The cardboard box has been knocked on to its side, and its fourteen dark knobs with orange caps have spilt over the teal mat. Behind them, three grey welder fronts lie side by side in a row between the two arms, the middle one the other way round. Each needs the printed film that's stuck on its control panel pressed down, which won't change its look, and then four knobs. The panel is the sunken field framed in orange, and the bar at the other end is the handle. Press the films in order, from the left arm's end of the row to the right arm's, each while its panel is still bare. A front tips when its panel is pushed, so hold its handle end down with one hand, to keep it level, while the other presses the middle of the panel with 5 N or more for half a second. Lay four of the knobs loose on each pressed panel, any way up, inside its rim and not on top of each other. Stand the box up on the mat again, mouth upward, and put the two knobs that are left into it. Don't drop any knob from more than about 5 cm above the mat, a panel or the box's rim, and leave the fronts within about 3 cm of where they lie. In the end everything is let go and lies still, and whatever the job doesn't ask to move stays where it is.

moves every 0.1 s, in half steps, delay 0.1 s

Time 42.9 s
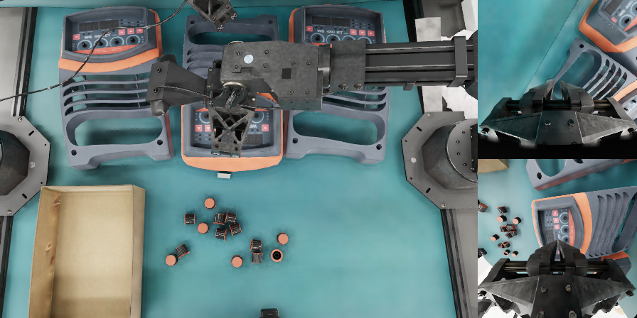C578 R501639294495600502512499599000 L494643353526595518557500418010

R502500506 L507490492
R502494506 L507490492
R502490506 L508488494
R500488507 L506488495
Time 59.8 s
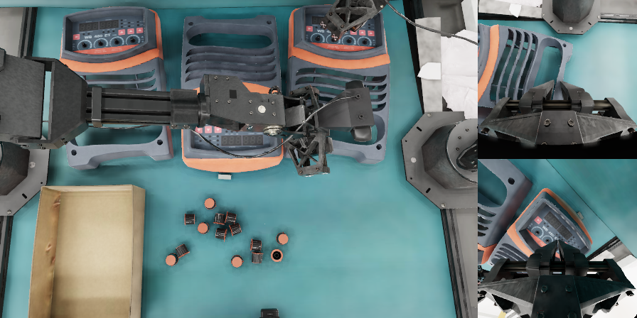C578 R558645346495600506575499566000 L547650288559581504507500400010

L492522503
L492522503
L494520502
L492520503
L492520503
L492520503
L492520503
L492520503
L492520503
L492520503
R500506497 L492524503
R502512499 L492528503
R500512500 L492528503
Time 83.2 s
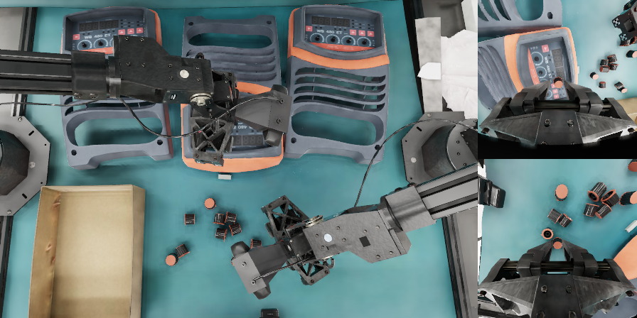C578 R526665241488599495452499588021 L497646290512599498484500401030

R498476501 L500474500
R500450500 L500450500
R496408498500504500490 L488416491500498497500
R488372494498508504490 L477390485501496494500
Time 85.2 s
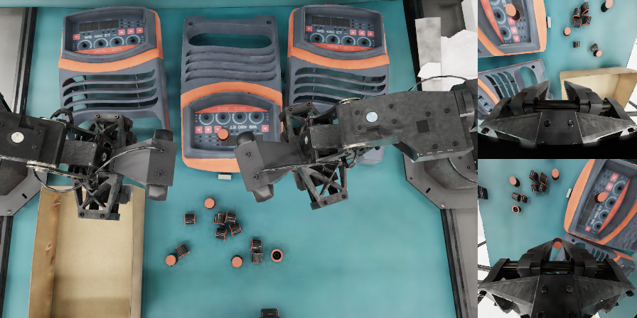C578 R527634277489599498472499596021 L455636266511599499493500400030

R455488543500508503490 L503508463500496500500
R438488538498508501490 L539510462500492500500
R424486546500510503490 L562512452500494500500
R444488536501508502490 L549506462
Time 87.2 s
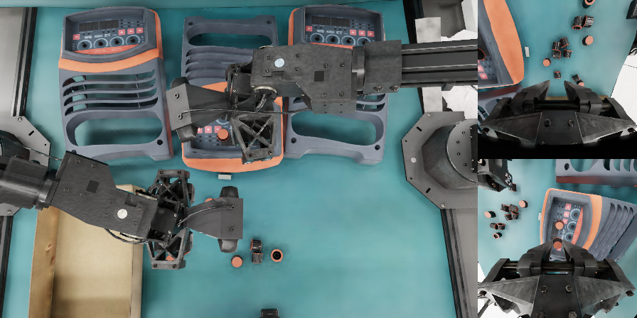C578 R506637291488599499482499598021 L480650251511599500498500400030

R498496504 L499512498
R498496504 L499506498
R498496504 L499506498
R498496504 L499504498
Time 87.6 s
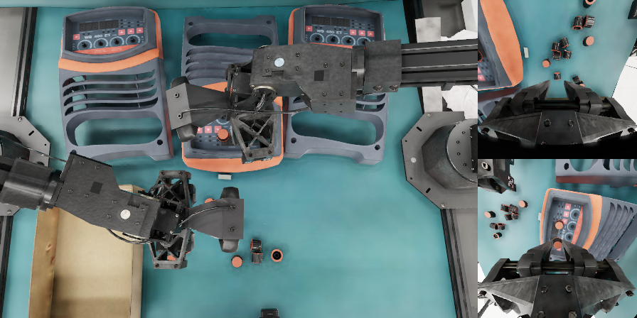C578 R506637291488599498482499598021 L480651251511599500498500400031

R498496501 L499504498
R497496500
hold
hold
hold
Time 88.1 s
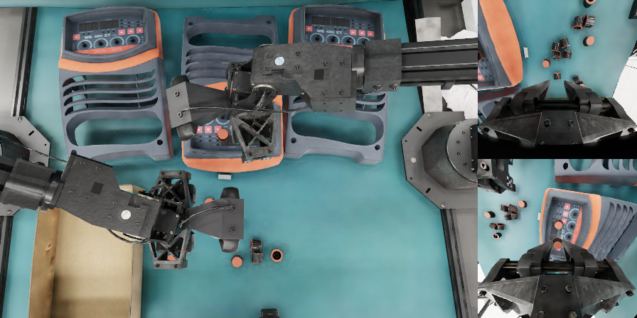C578 R506637291488599498483499598021 L480651251511599500498500400031

hold
R497496500
hold
R497496500
R497510500 L500520500
R498520497 L500536500
R499524498 L498540501
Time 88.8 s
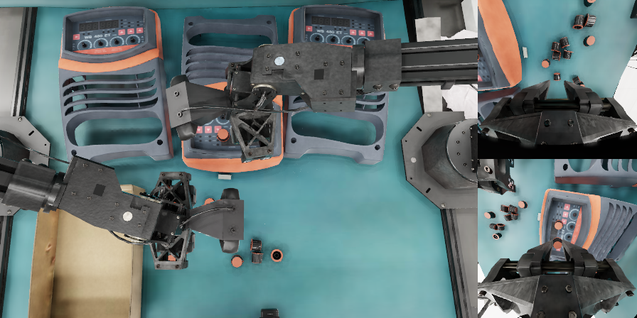C578 R505638291487599499483499598021 L480654250511599500499501400031

R503532498 L498534501
R506534498 L498532501
R506530498 L500528500
R509526498 L498522501
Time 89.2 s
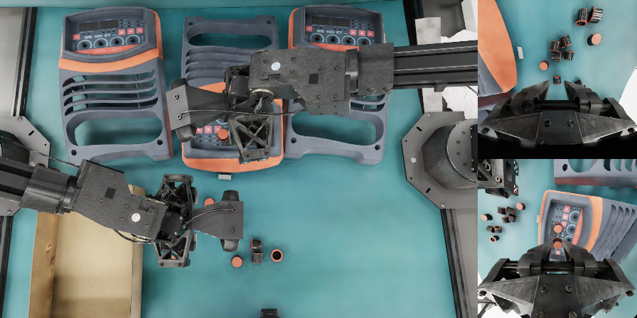C578 R505641291487599499483499599021 L480660250511599500499501400031

R509522498 L498516501
R508522497 L498518501
R506524498 L498518501
R508524497 L498518501
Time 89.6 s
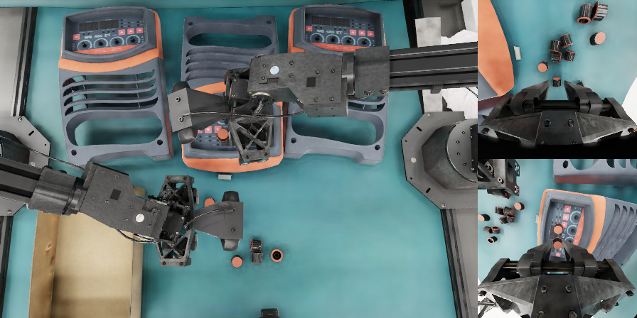C578 R505643291487599499483499599021 L480663250511599500499500400031

R508522497 L500514500
R508516497 L498510501
R508512497 L498504501
R508510497
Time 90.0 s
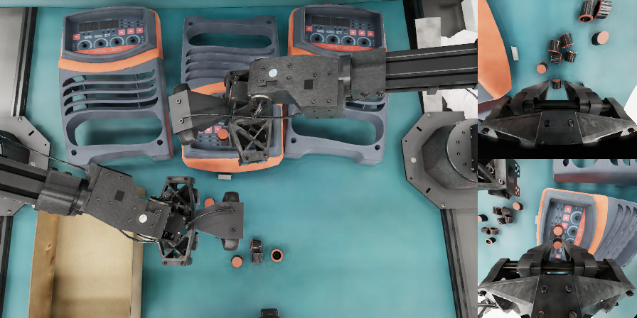C578 R505645291487599499483499599021 L480664250511599500499500400031

R508510497 L497502502
R508510497 L497502502
R508510497
R508510497
R506510498
R503504498
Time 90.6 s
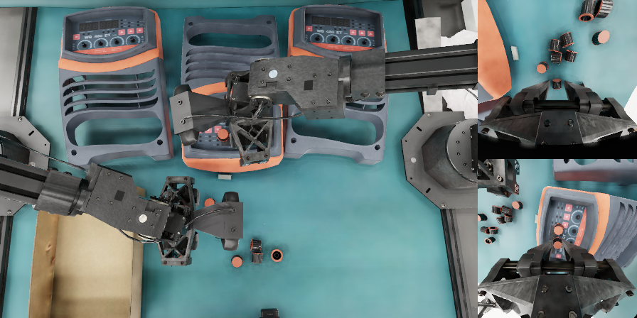C578 R505646291487599499483499599021 L480665250511599500499501400031

hold
hold
hold
R502502499500498500514 L500500500500498500477
R502502499502498499512 L500500500500498500477
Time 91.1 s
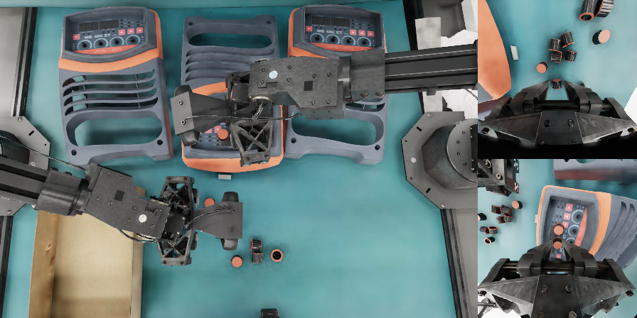C578 R506646291488599499483499598027 L480665250511599500499501400020

R500502500502500499508 L500500500500500500488
L500500500500500500489
L500500500500500500489
L500500500500500500489
R499472498
R499446498
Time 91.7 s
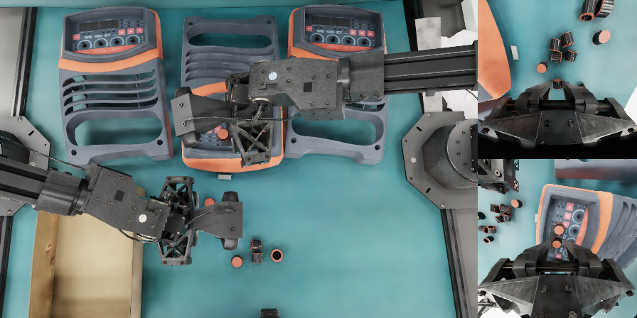C578 R506646291489599499482499598031 L480665250511599500499501400020

R506410495500498503500 L500478500
R515378494500496507500 L500456500
R540408483500496507500 L503432500
R559450476500496507500 L510416497499498496490
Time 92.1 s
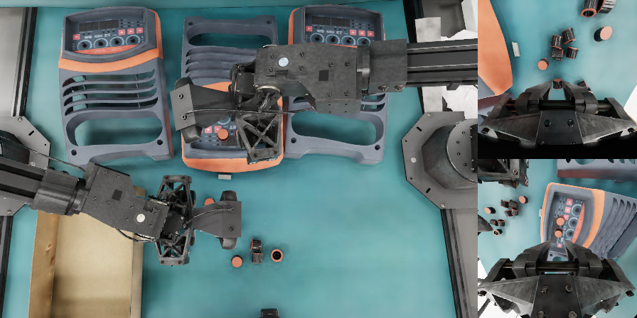C578 R511632289489599499481499598031 L478659251508600501499501400020

R573484471 L511410495498498494490
R555494477 L511428495498498494490
R556498479 L504428499498498494490
R567500476500498503500 L498422504
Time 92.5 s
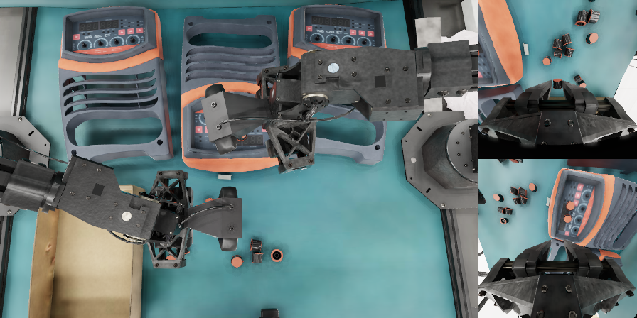C578 R521632285489599498480499598031 L478650251509600502500502400020

R575500474 L496412505498496494490
R557498480 L500428503498496494490
R552504472 L482446516
R556510461501498502500 L466456528499496496490
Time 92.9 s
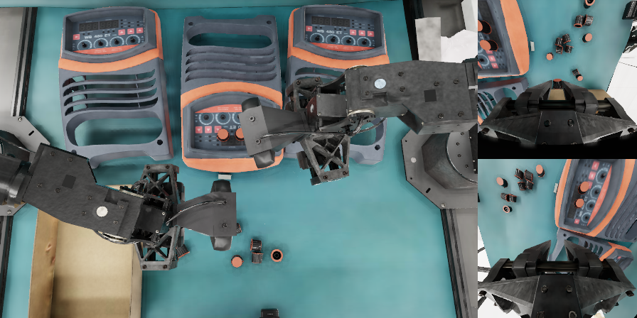C578 R532632281488599498479499598031 L476640252510599501501501400020

R562512449 L451462541
R546508464 L460474534499496498490
R526514454500496503500 L476482545499496498490
R513518441 L485488558500496500490
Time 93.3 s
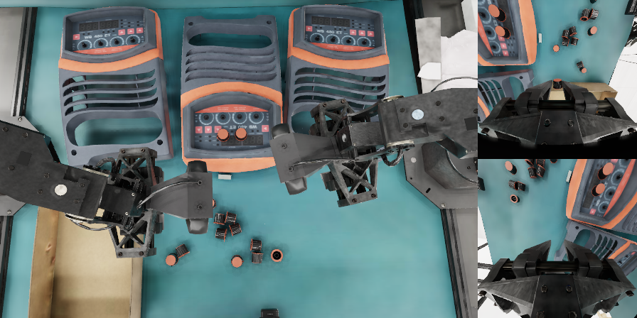C578 R540634273487599498477499597031 L469636258511599501503501400020

R507522425500494500500 L489486570
R506518444 L493488552
R489520448 L514488547499496498490
R471522447 L534490547
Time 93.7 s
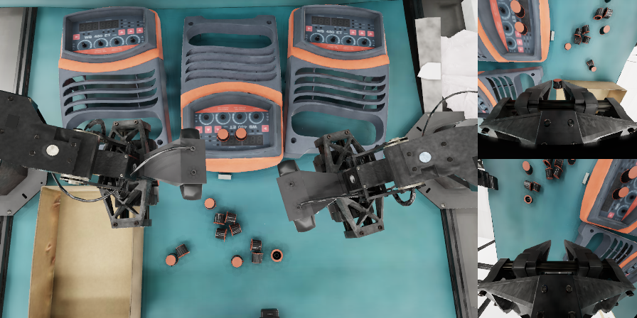C578 R541637262488599497475499597031 L468634267511599501505501400020

R459522434501498502500 L550488558500496500490
R465514446 L545490544
R461514447 L546488543499496498490
R454514444498498501500 L551488547
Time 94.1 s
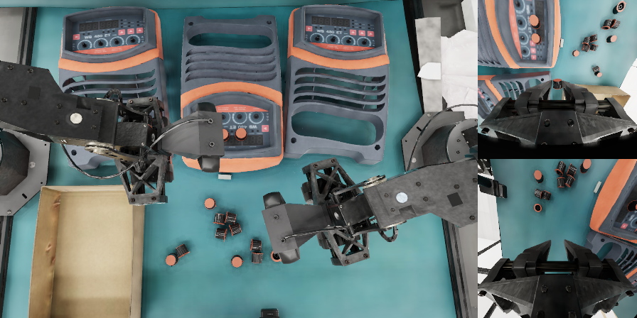C578 R536641252488599498474499597031 L474633275510599501507501400020

R449516433 L559488556499496498490
R459512448 L546488546
R465516452500498503500 L540496538
R464518457 L539500533
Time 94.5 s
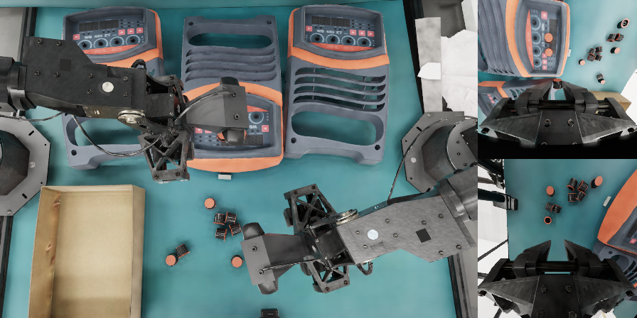C578 R529644242488599497473500596031 L482632283510599501509500400020

R466518460 L536502533502498499490
R470512465 L531500529
R473510470500498503500 L528498524
R479506478 L523496518
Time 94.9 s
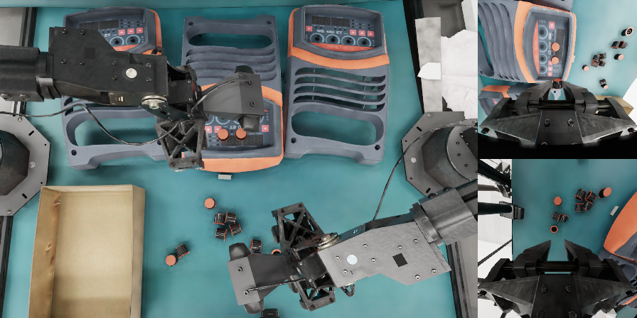C578 R525647236488599497472499596031 L486634287510600502510501400020

R485508486 L515500514
R490510493 L512504509
R489510495 L510506507
R491512494 L510508507
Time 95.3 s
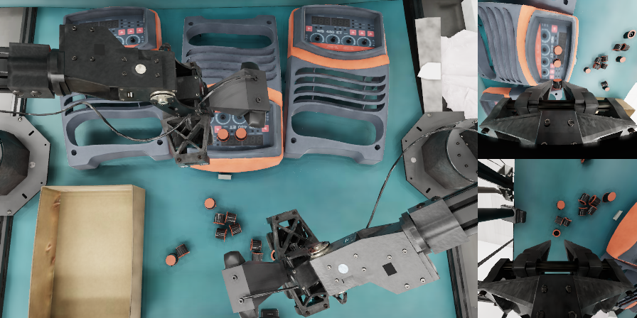C578 R524650234488599497471499596031 L488635289510599502510501400020

R494514495 L508510507
R493514498 L506512508
R495508496 L502510506
R497504500 L502506506
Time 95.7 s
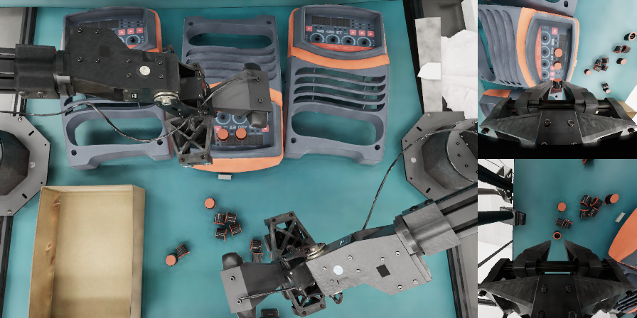C578 R523652234487599497471500596031 L489636289511599502510501400020

L501502504
L501502504
L501502504
L502502506
L502500506
L501502504
L502500506
L502500506
L502500503
L502500506
L502500503
L501500504
R498522501 L502512503
R498538501 L502522503
R500538503 L502526503
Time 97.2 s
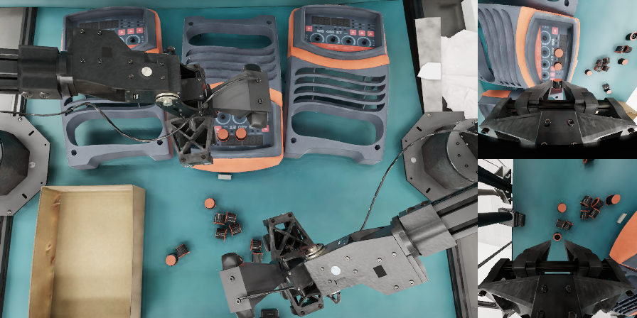C578 R523655234487599497471499596031 L489638289511599502510501400020

R501532502 L501524504
R501528502 L500522503
R500524500 L501520502
R500518503 L501516502
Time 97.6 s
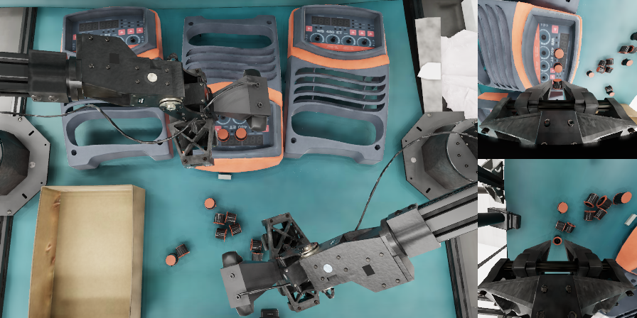C578 R523660234487599497471499596031 L489642289511599502510501400020

R498516501 L500516503
R500516500 L500514503
R500516500 L500516503
R501516502 L501516502
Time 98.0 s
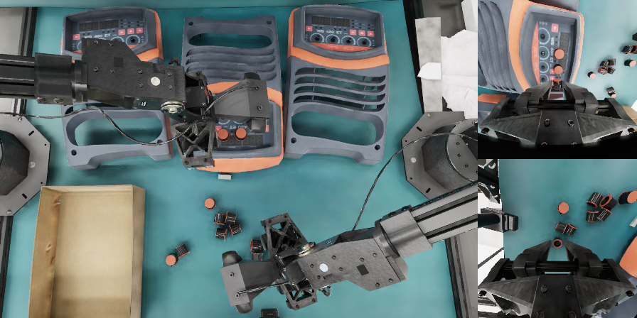C578 R523663234487599497471499596031 L489644289511599502510501400020

R501512502 L500512503
R500506500 L500506503
L498504501
hold
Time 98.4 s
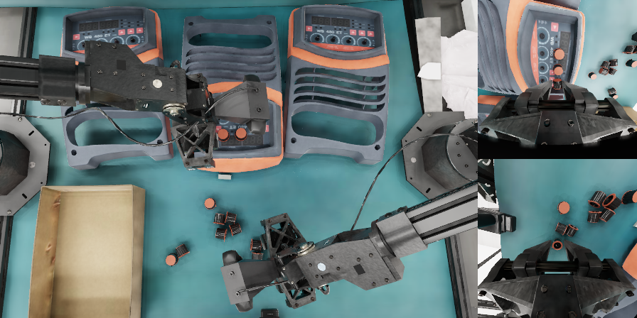C578 R523665234487599497471499596031 L489645289511599502510501400020

hold
hold
R500500500500500500477 L500502503498498501514
R500500500500500500477 L500502503498500501512
R501500502500500500488 L501502502500500500508
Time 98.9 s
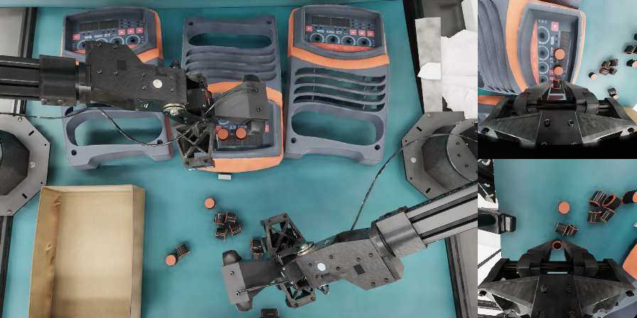C578 R523665234487599497471499596018 L489646290511599502510501401030

R501500502500500500491
R498500501500500500491
R500500500500500500491
R501474502 L500474500
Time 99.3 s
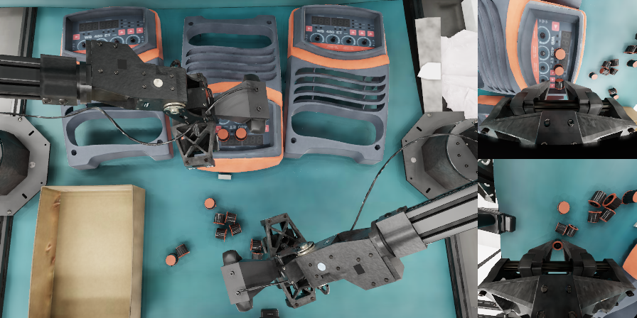C578 R523665234487599497471499596018 L489646290511599502510501400030

R501450502 L500450500
R497404500500502500490 L495416489499498498500
R489368495498504504490 L487390479499496496500
R498376511496504505490 L472418458500494493500
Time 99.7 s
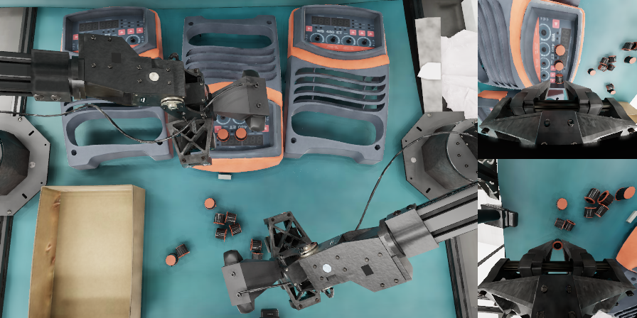C578 R524654235490599499472498596018 L486638289508600501511501401030

R508400531496504505490 L459458444500496493500
R514416542496504505490 L447492435
R510444537 L463500453
R518464549500504503490 L462500456500498497500
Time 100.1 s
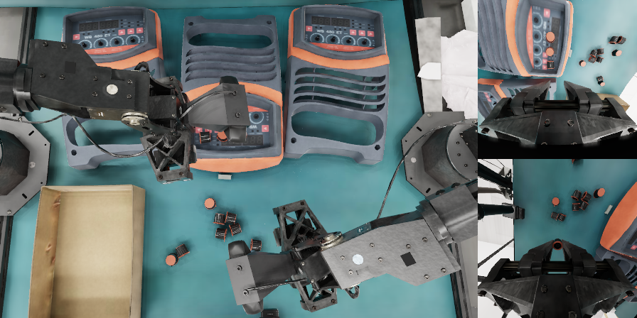C578 R527641241487599498475499597018 L478634279510600502513500401030

R528476559 L455504451
R533476575 L445506441
R523482558498504501490 L460504452
R515482558 L463506450500498497500
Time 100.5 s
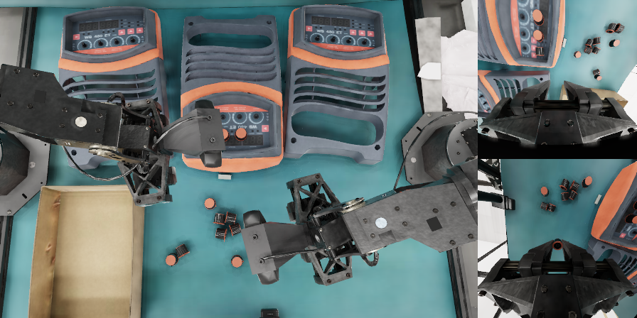C578 R531638250487599498476499597018 L471636272510599502514501401030

R512482568498502501490 L465510442
R510480582498504501490 L459512431499498498500
R509486563 L471508447
R493486558498504501490 L483510446500500500500
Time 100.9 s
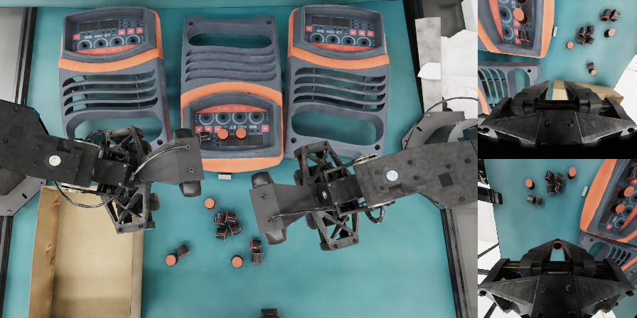C578 R533636262487599498478499598018 L465638262510599502516501401030

R478484561498504501490 L493512436502496499500
R468482575 L495518422
R470482557 L497514438
R462486550498504501490 L512512442500500500505
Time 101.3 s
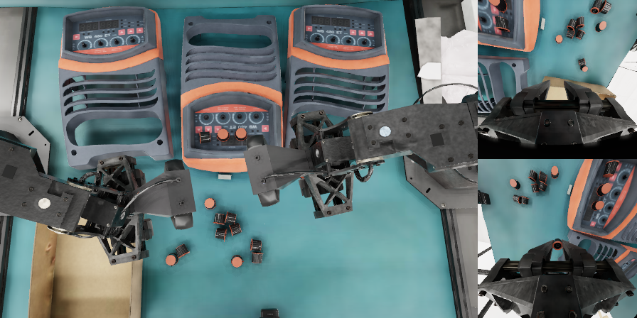C578 R530634273487599499480499598018 L463641252510599503518501402030

R451486551 L526512437499496498505
R441486561498504501490 L530514423
R454488549 L524508438
R459492542 L523512446500500497500
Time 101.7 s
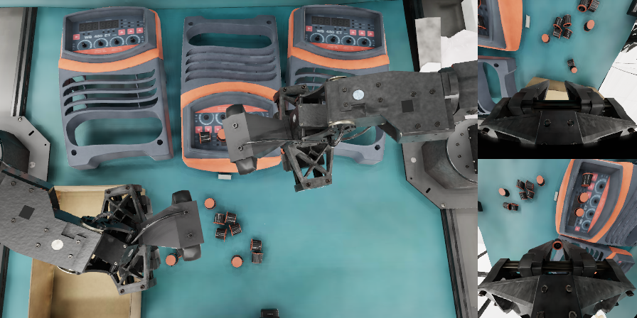C578 R523633282488599499482499598018 L466644241510599503520501402034

R458496538500502503490 L523516453
R458496538 L521518455
R464496536 L518512457499500498500
R470496530 L516510464
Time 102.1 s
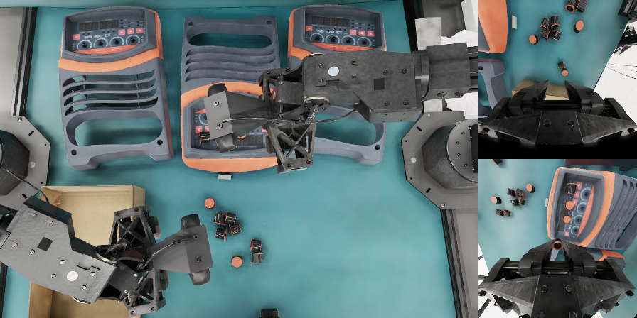C578 R518634288487599499483499598018 L469647235510599504521502402034

R477494519 L513504473
R482498513 L509506481
R487504509 L508508487
R489508508 L506510488
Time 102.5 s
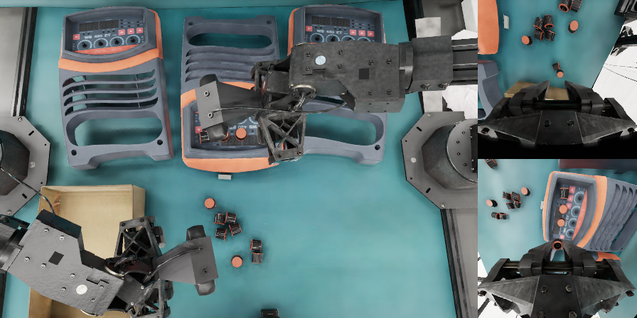C578 R515635290488599499483499599018 L470649233510599504521501402034

R489510508 L505512489
R490512507 L503514490
R495512506 L501512492
R498508504 L500506493
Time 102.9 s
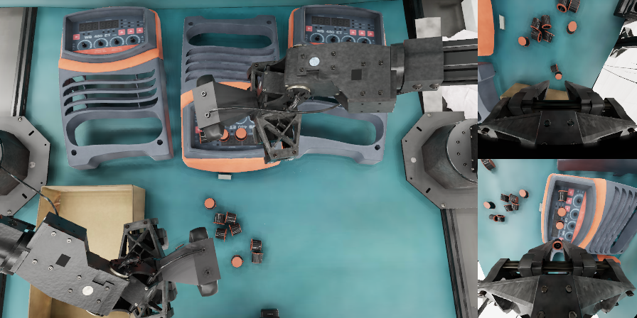C578 R514636291486599499483499598018 L471651232511599503521501402034

R501504504 L498502494
R501502504 L498502494
R501502504 L498502494
R501500504 L499500496
R498500504
R498500504
R498498504
R498498504
R498498504
L498500497
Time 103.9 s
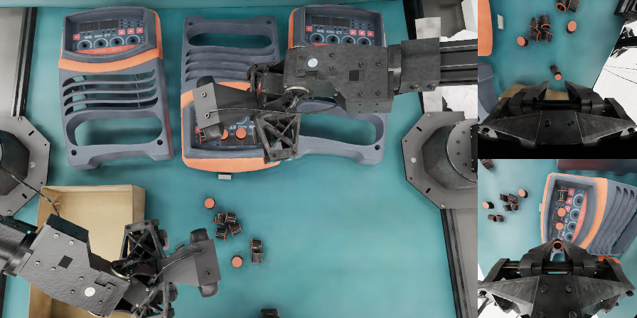C578 R514637291486599499483499598018 L471652231511599503521501402034

hold
hold
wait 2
R498512501 L502516499500492500500
R497526502 L502532499500488500500
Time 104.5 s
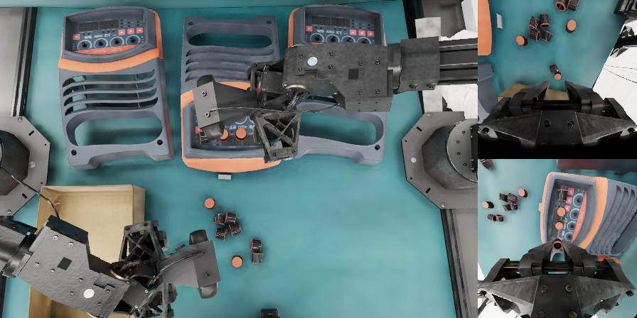C578 R514637291487599499483499598018 L471652231511599504523501403034

R498536501 L503538498500488500500
R504538502 L500540497500490500500
R506528498 L499528498500494500500
R506524498 L497524500
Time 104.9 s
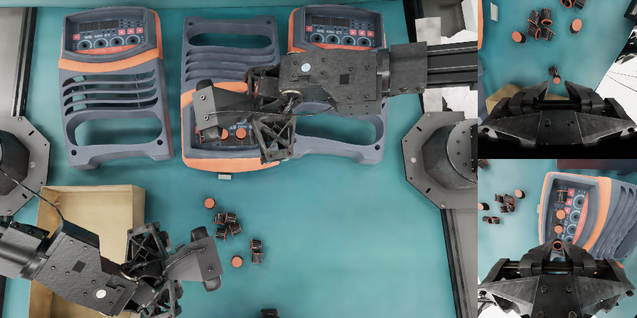C578 R513642291486599499483499598018 L472658230511599504529501404034

R506524498 L498522501
R506524498 L498520501
R506520498 L497518502
R507514500 L497516502
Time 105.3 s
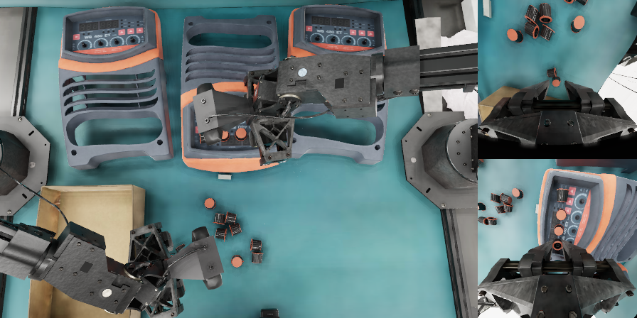C578 R513645291486599499483499598018 L472662230511599504529501404034

R507508500 L497516502
R507508500 L497518502
R507506500 L497514502
R507506500 L497508502
